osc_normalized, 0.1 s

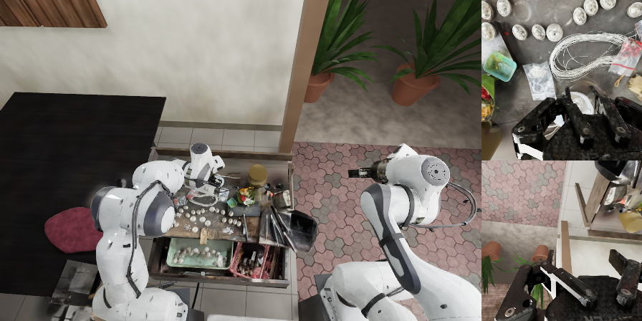R 349 -429 406, 49 1 -87, 0 100 1, 88. L 529 165 47, -1 0 -100, 38 92 -1, 35. Camera -85 38 1240, 54 -3 -84, -9 -100 -2

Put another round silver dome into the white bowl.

[0.000, 0.000, 0.000, 0.000, 0.000, 0.000, -1.00, -0.038, 0.026, 0.003, 0.000, -0.008, 0.027, 0.20]
